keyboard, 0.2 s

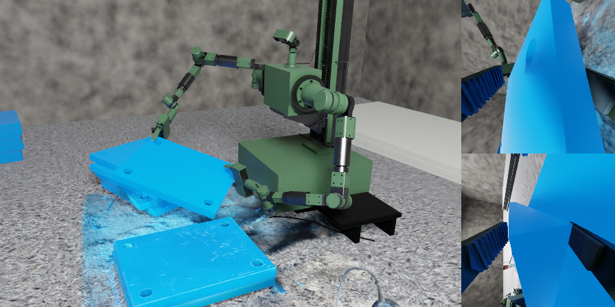R -405 686 2047, -32 49 -81, -8 84 54, 74. L -6 795 1872, -52 9 85, 24 97 5, 86. Camera 965, 0 34 94, 100 0 0

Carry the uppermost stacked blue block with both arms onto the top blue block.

R> a1 f3 i1 x1 L> r3 s1 e1
